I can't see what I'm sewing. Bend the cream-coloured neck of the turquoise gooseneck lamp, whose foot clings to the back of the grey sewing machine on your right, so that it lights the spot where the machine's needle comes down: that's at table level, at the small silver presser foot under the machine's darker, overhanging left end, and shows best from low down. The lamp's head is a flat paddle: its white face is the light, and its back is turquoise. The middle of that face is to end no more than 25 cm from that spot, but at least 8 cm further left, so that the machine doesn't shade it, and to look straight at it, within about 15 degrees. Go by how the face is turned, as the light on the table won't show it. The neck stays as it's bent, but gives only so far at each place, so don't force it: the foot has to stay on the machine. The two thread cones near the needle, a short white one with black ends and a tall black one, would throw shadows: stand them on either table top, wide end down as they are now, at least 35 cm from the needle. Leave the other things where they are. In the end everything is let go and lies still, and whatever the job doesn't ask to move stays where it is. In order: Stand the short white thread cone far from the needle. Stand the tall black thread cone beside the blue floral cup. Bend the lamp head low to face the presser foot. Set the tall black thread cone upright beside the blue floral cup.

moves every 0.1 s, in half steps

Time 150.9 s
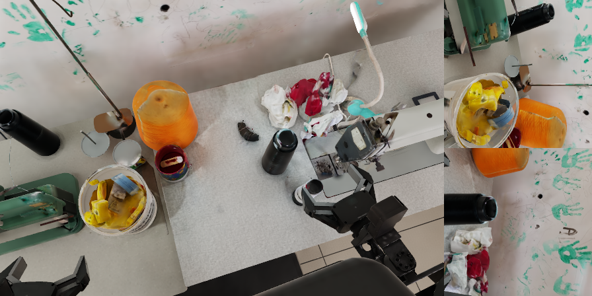C570 R550660295458526587590499543107e603616172 L418660256497558581600502501107e461631140

R505486495501496504500 L515500506502506500500
R509474490500490508500 L532500512502512499500
R522446477500480516500e576432517 L566504525505524495492e457470481
R531422467500472525500e593404523 L594504538507534496492e436466482
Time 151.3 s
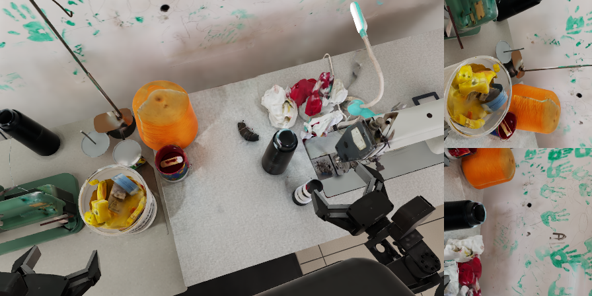C570 R552651292447520582585510552107e610608173 L427659261508555583599502489103e456629139

R535414459500466525500 L610510538505540495487
R539410458499466527500 L615508541508540494492
R550408482497470522493 L617508542508540494490
R558408506494472515493 L617506544510540494493e427520537
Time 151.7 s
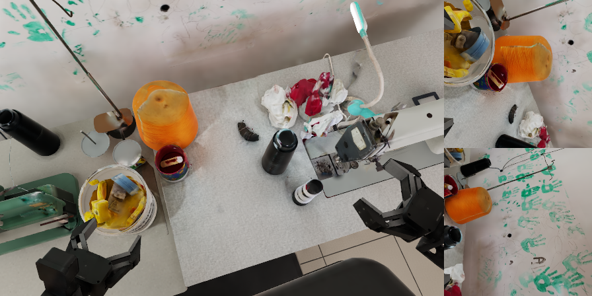C570 R561632287427508567567527569104e622589178 L450661269533549580593500462090e444629141

R557428552490484498481e561416563 L620508540509538496492e429524546
R558456589485498480485e561434575 L617514534507534498495
R545472606485506471477 L621516528505530495494
R543480616487510468484 L622518524503526497500
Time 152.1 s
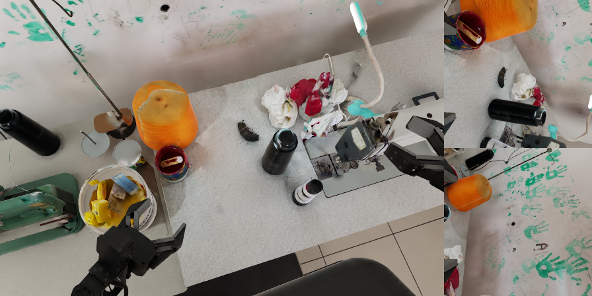C570 R572624305429525566571528565079e634577193 L473664276551545573582500443082e433635151

R534486618485514467481 L621522518503524497500
R527488620485518467488 L622522514503522497500
R511490614485520467490 L622528508500518498500
R501494610485524469495 L622528508500516500500
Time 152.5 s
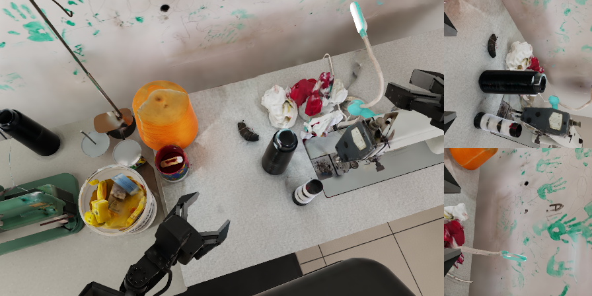C570 R578624329449548571586518548063e642574216 L497670278561545566574500432081e433644163

R487498602487524470500 L622528506500516498500
R481500600489526470500 L622526506500516498500
R476500597488526472500 L622530506500516498500
R478500597486526474500 L622528508500516498500
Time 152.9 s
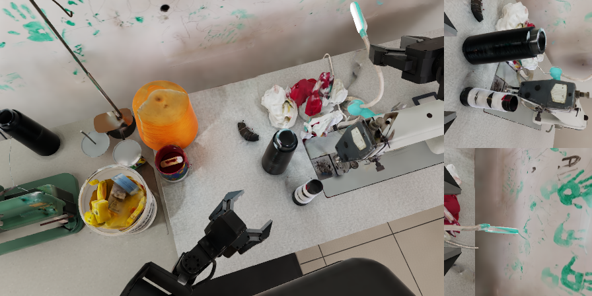C570 R576625352482566573597499525061e642578249 L524677280568544558565500424081e442653176

R478498589489522479500 L608526506500514500500
R480498581490520481500 L596522505500512500500
R486500554493514486500 L567516504500510500500
R487496536496508493500 L543510502500506500500
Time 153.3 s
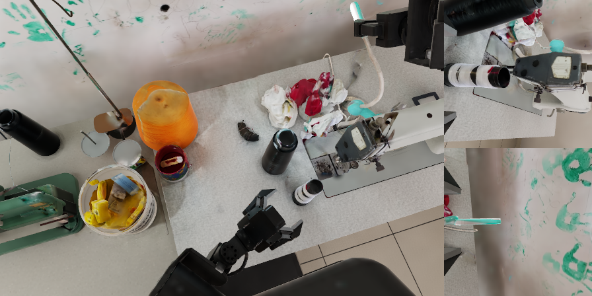C570 R573626363497572570598489515061e636584268 L538681281572544553560500420081e448657183

R496496517499506498500 L518504502
R496496507 L506500500
L500498502
hold
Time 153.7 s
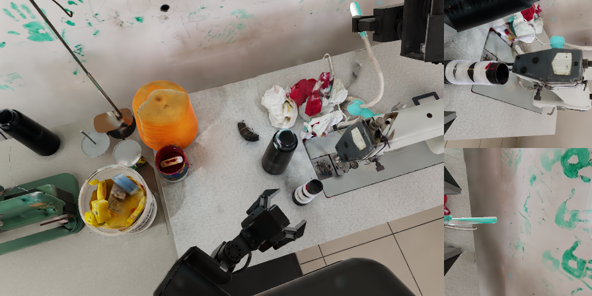C570 R573625364498571570598489514061e634584270 L539681280572544553559500420081e450658184

hold
L507502506
L512506509
L526512519
L536518528
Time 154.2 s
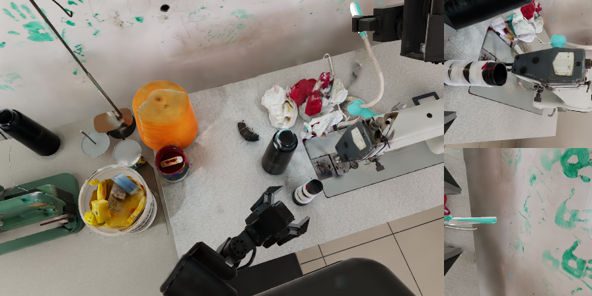C570 R573625364498571570598489514061e634584270 L542683283572544553560500420081e452659187

L543520534
L543522534e519508548
L540520531e513506549
L534518527
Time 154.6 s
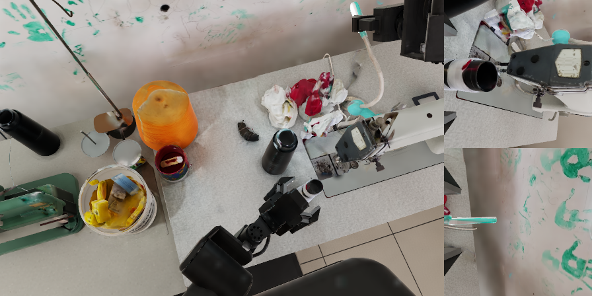C570 R573625364498571570598489514061e634584270 L551687290572544554560500420081e457660195

L525510517
L516506510
L509504504500500498460e492500516
L503500503500500498460e488500514
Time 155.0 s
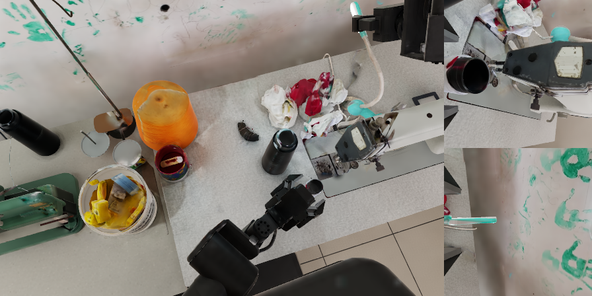C570 R573625364498571570598489514061e634584270 L553688292572544554560500420061e458660198

L498502500501502502460
L500502498500502500460
L500502498500500500460
L500502500500500500460
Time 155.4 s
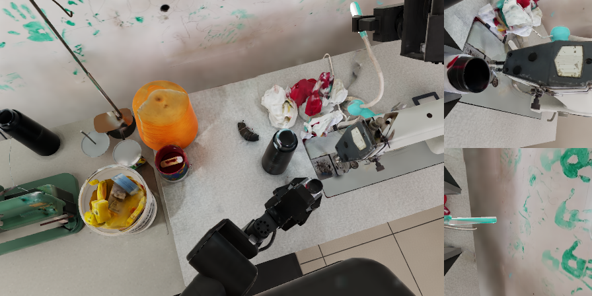C570 R573625364498571570598489514061e634584270 L553688292572544554560500420041e457660199

L500502500500500500460
L499494498
L497488497
L496472499
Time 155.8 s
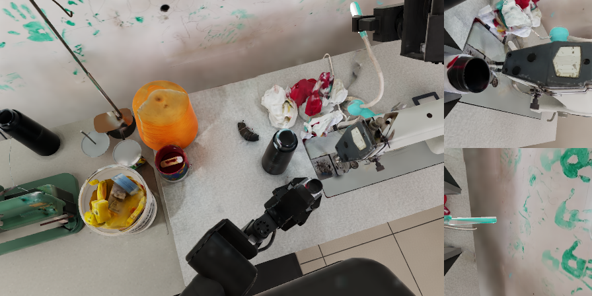C570 R573625364498571570598489514061e634584270 L553686292572544553560500420041e457660199

L496464499
L498468501e483498518
L498478501e480498522
L498488501
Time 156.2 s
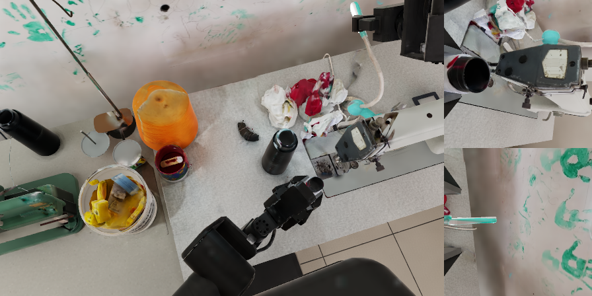C570 R573625364498571570598489514061e634584270 L552682292572544554560500420041e455660201

L502492500
hold
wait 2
L487498493
L473498485500498500490
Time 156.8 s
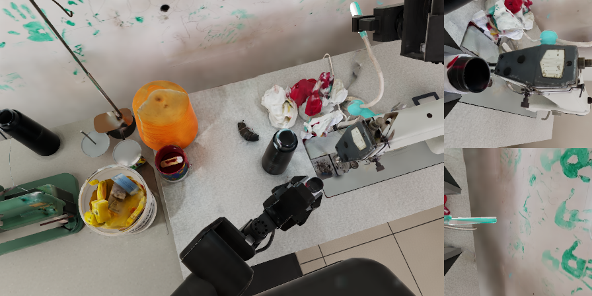C570 R573625364498571570598489514061e634584270 L550681290572544554560501420041e451659198

L438502466500494500490
L414502449498492500490
L397506441498492500490
L397500441500492500490
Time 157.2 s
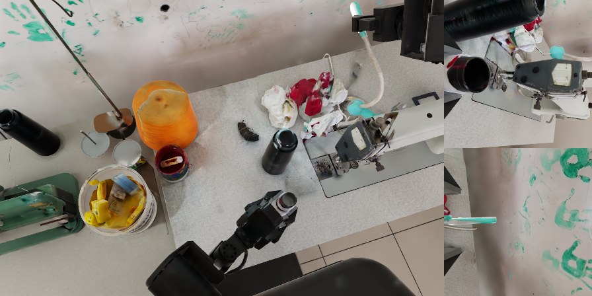C570 R573625364498571570598489514061e634584270 L533681281570543557563500423041e439655186

L393502440500492502490
L395502441498492500490
L393504440498492500490
L394506438500492502490
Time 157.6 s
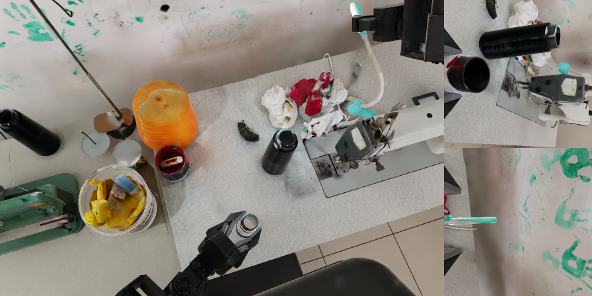C570 R573625364498571570598489514061e634584270 L512681270566543561568500426041e423642171

L405516445500494502490
L418528450498494501490
L453536472e486466472
L485536486e510498484
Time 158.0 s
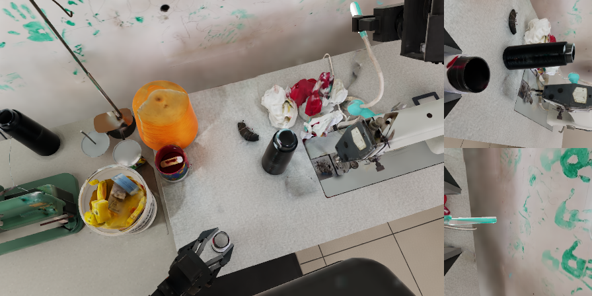C570 R573625364498571570598489514061e634584270 L499686262564544563570500429041e414631164

L499520498
L500514500
L502506499500500500534
L502502500500500500534
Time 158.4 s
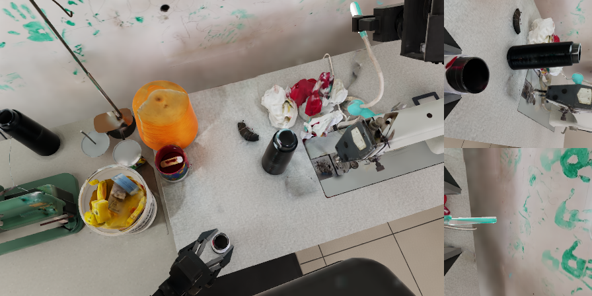C570 R573625364498571570598489514061e634584270 L499688262564544563570500429053e415632163

L500500500500500500531
L500500500500500500512
hold
hold
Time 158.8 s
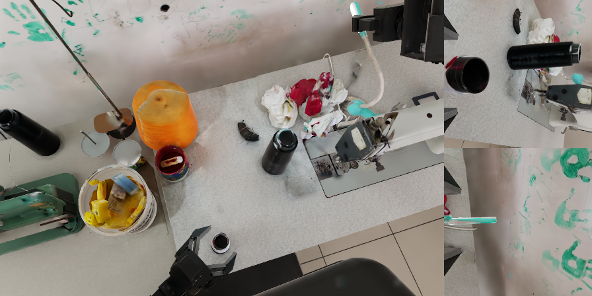C570 R573625364498571570598489514061e634584270 L499688262564544563570500429075e415631163

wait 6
L500482500
L500464500
L500424500500500498511
L500396500500500498511
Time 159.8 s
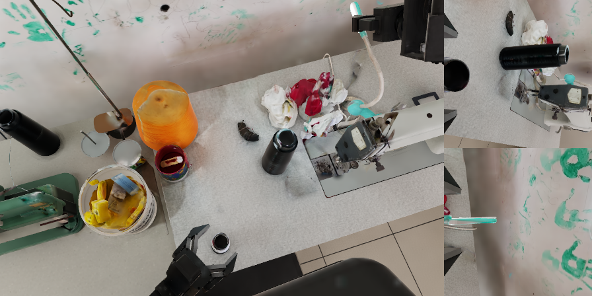C570 R573625364498571570598489514061e634584270 L499678262564544563570499429081e413630164

L519396530502502500514
L535412558502502500508
L553442594505500497505
L563476609e588616602
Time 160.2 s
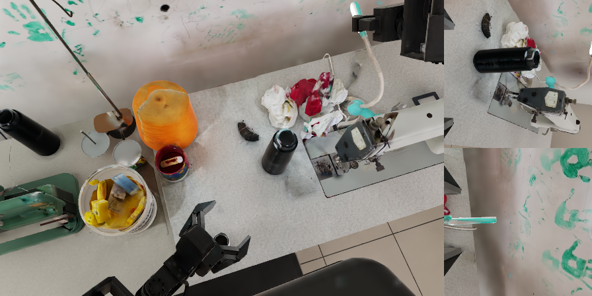C570 R573625364498571570598489514061e634584270 L506665275564545562570499429092e419641174

L568494614
L568494616
L560496604
L553498592
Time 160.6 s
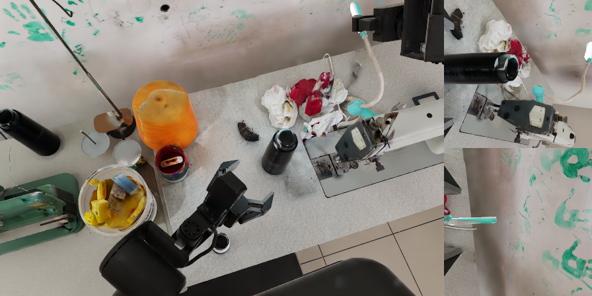C570 R573625364498571570598489514061e634584270 L519665296564544563570499429092e435655196

L536500563
L523498539
L510502517
L505500505
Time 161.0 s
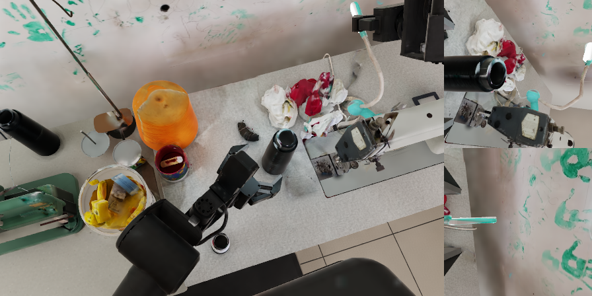C570 R573625364498571570598489514061e634584270 L523665303564544563570500429092e440657204

hold
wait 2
L507504506
L512508511
L523514522
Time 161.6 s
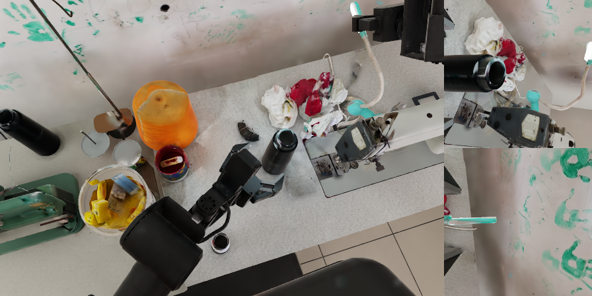C570 R573625364498571570598489514061e634584270 L524666305564544563570500429092e441657206

L531520533
L538524538
L539526541
L536524536
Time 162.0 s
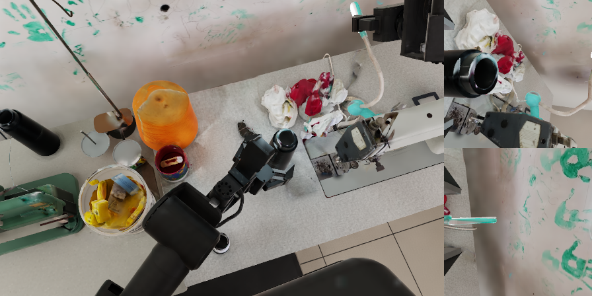C570 R573625364498571570598489514061e634584270 L532671312564544563570500429092e447658212

L531520531e513496538
L521514522e502494532
L513508516
L507504506500500500460
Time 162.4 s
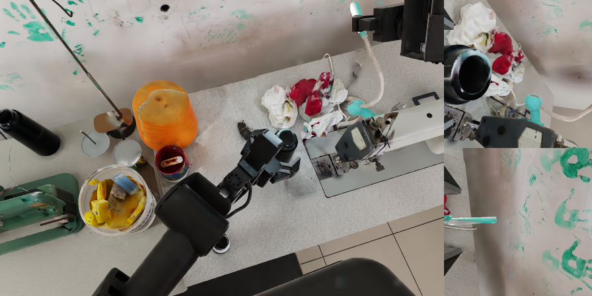C570 R573625364498571570598489514061e634584270 L536674316564544563570500429087e448657217

L502502500500500500460
L500500500500500500460
L500500500500500500460
L500500500500500500460
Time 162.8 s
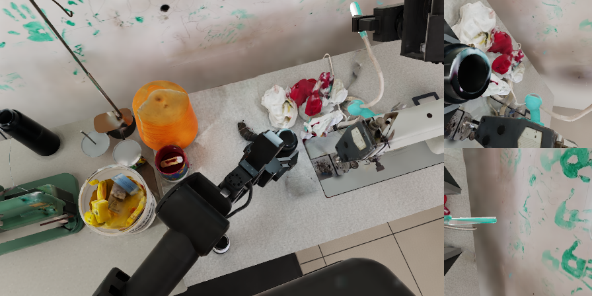C570 R573625364498571570598489514061e634584270 L536674316564544563570500429062e449657217

L500500500500500500460
L500500500500500500460
L498492500
L498486500
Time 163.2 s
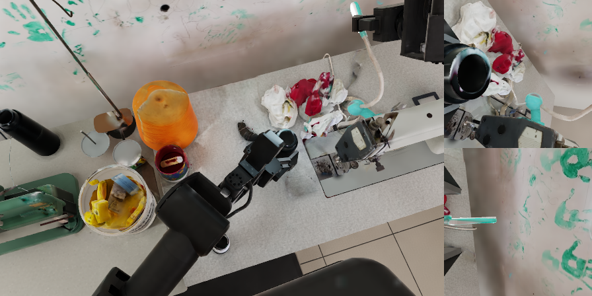C570 R573625364498571570598489514061e634584270 L536674316564544562570500428062e448657218

L496472501
L495458503e485492519
L497462503e483490520
L495474503
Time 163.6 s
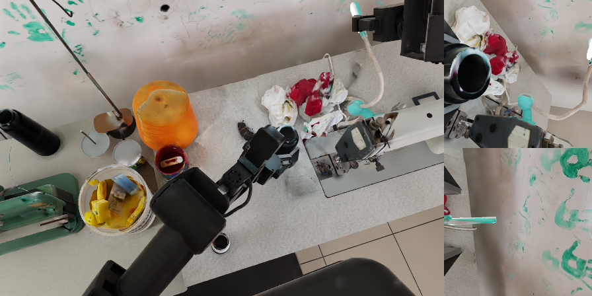C570 R573625364498571570598489514061e634584270 L535668316564544563570500429062e447656220

L498488500
L500492502
L500494502
L500494502
L500496502
L500494502
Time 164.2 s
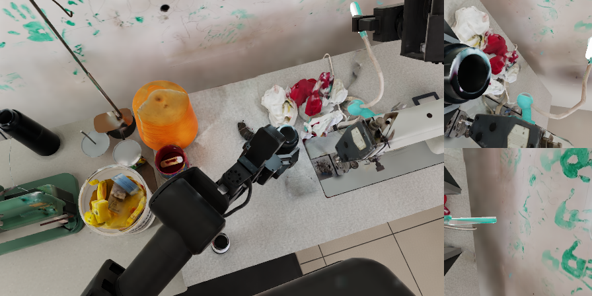C570 R573625364498571570598489514061e634584270 L535667316564544563570500428062e446656220

L500496502
hold
hold
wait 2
L487500493
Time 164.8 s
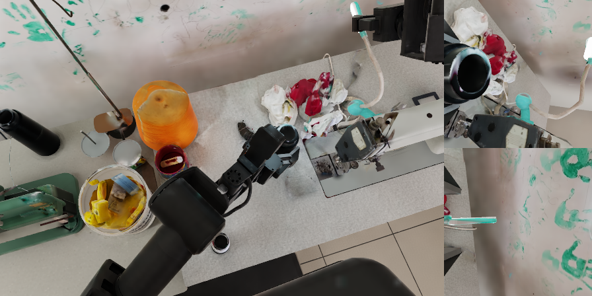C570 R573625364498571570598489514061e634584270 L535667316564544563570500429062e445656220

L473500485
L443502465
L421502451
L405506445
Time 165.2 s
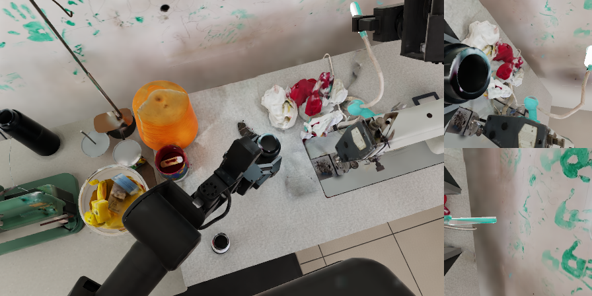C570 R573625364498571570598489514061e634584270 L522666309564544563570500428062e435654211

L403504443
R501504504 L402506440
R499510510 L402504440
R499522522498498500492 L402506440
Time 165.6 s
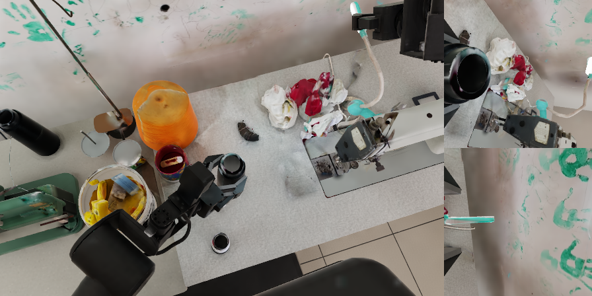C570 R573626366498571570598489514060e634585271 L502666298565543563570500428062e419646195

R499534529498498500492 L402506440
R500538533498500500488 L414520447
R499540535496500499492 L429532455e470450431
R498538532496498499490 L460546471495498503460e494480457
